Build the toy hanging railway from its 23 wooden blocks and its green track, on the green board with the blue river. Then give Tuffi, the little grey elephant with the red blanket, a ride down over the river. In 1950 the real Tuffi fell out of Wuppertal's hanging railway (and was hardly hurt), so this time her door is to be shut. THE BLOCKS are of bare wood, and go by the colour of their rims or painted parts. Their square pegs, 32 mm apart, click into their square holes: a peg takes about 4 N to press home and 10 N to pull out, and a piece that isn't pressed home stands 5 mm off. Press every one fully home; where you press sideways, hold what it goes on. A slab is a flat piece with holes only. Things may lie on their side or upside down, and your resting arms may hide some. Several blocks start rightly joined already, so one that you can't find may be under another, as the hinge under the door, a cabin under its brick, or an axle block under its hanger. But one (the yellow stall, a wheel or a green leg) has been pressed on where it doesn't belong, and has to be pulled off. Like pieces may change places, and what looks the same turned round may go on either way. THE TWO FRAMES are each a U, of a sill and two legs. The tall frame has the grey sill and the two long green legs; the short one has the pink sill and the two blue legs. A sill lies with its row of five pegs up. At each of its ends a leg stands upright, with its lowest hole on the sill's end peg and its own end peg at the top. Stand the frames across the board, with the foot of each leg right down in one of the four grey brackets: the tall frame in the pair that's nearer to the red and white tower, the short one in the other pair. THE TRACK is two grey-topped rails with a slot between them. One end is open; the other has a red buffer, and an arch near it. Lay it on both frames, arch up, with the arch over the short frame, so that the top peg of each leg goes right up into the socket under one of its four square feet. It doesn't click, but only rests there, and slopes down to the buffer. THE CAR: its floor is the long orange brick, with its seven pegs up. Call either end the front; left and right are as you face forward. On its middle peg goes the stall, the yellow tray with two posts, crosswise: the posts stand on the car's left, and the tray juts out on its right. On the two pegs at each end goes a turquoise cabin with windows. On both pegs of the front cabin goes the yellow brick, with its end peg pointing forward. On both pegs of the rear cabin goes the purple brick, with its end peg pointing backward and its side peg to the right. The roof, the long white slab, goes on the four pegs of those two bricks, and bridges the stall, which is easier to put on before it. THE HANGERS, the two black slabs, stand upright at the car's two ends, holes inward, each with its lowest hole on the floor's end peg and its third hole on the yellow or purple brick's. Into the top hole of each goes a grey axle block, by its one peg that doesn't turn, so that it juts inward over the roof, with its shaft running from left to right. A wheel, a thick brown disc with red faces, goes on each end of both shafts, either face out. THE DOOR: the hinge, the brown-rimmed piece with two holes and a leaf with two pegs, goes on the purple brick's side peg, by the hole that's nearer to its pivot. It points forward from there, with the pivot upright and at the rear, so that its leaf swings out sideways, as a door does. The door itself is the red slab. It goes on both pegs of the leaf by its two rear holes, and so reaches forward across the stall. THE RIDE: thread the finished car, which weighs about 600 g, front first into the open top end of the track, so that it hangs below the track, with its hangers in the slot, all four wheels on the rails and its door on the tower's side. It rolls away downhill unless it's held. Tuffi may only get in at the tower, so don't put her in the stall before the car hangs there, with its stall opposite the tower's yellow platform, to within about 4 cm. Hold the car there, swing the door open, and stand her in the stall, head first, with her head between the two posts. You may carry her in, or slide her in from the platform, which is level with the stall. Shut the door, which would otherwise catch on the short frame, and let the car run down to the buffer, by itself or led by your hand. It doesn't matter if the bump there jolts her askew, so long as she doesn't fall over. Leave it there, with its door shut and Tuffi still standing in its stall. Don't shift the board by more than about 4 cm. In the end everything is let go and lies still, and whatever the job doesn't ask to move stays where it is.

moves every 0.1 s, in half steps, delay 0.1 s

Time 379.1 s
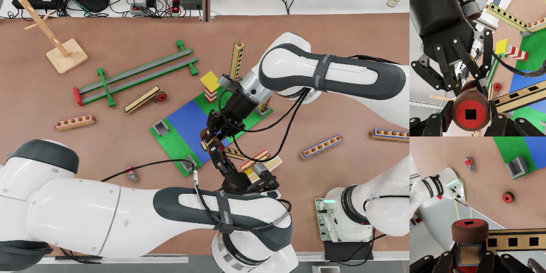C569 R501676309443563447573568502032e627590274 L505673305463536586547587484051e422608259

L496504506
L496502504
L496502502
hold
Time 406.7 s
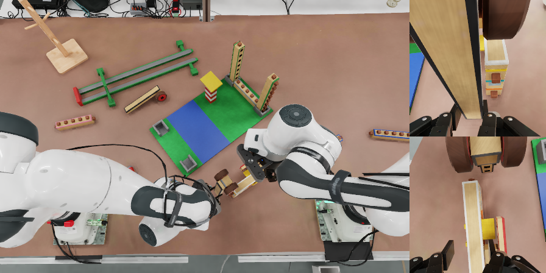C569 R546717296494599490447506585052e640592253 L509741282555573540555504417031e410599268

R514516510510492504500 L516520498e524514514
R512516508508492504500 L514520500e524514514
R508518508508492504500 L514522500
R508522508506492504500 L514524502
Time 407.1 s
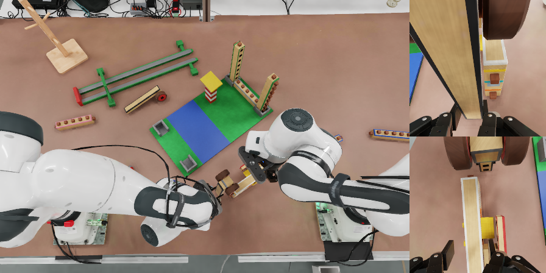C569 R546719297493599492446503584052e640592253 L510742282556573540555504417031e412600268

R508524506506492504500 L516524502
R508522506504494502500 L514524498
R506516504504494502500 L514522496
R504512504504494504500 L512518496
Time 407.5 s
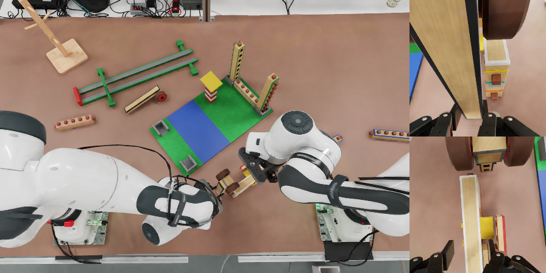C569 R547721297493599493446502584052e639592253 L511743283556573541555504417031e413600269

R504508506504494504500 L512516496
R504508506504494504500 L510514496
R506508506504494504500 L510514496
R506508504504494502500 L508516498
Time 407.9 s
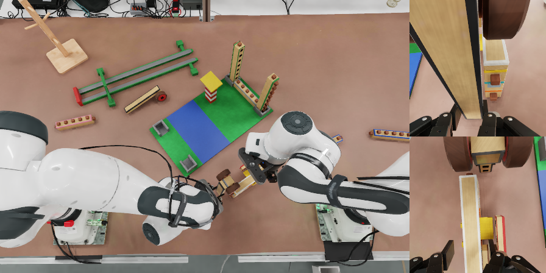C569 R546721297493599493445502584052e639592253 L511743283556572540555503417031e414601269

R506504502 L506514498
L504508500
hold
R502496502
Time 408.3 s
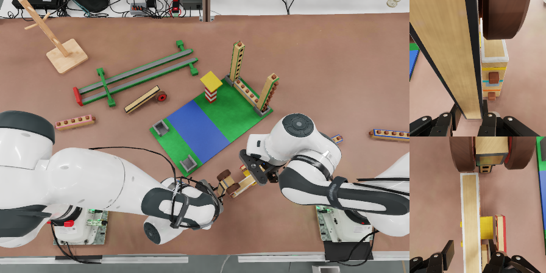C569 R547722297492600494444500583052e639592253 L512745283557572539555502417031e415602270

R502496502 L500494500
R502496502 L498494500
R502496502 L496496500
R502496502 L496496500
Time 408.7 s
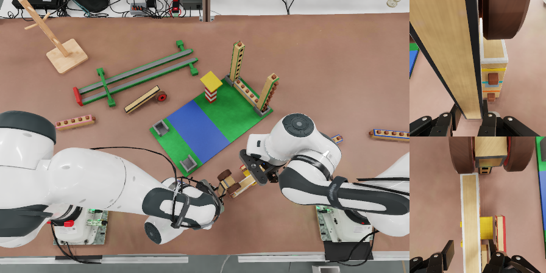C569 R547722297492599494444500583052e639592254 L513745283557572539555502417031e416602270

L496496500
L496496500
L496496500
L496496500
R502502500 L496496500
R502508498 L496496500
R502514498 L496496500
R500520496 L496496500
R500526496 L496496500
R498532496 L496496500
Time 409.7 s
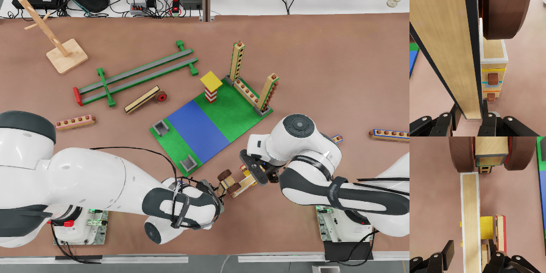C569 R547723297492599494443500582052e639591254 L513745283557572539555502417031e416602270

R496536496 L496496500
R492540494
R490542492
R488542492
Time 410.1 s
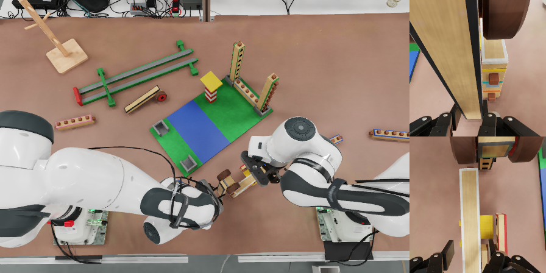C569 R548725298491600496443498582052e638591254 L512745283557572539555502417031e415602270

R488536492
R488534492
R490532492
R490530492
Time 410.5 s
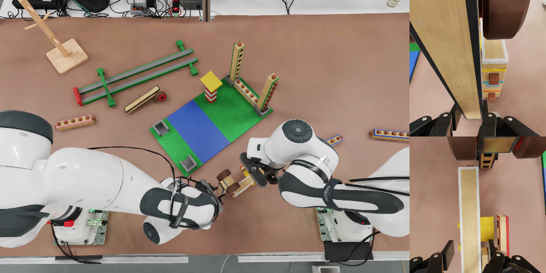C569 R548728297491600496443499582052e636591256 L512744283557572539555502417031e415602270

R490530492
R490528494
R492528494
R492524494496502500491
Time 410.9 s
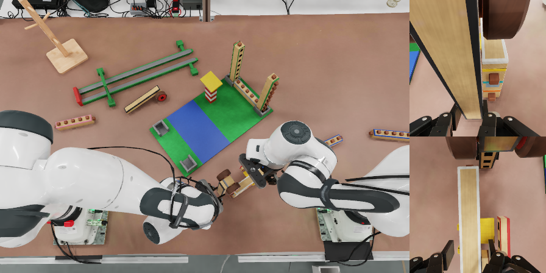C569 R547730297491600496443499582052e634591258 L512744283557572539555502417031e415602270

R492522494496502500491
R492518494496502500492
R492518494
R492516494
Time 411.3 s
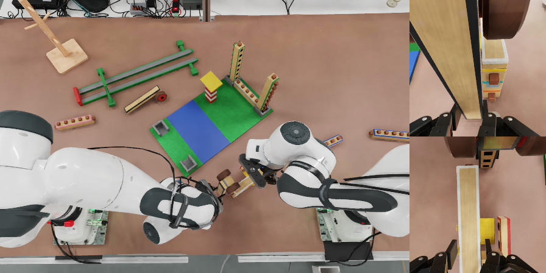C569 R547731297491600496443499582043e633590259 L512744283557572539555502417031e415602270

R492516494
R492516494
R494512496
R494506498
R494500502
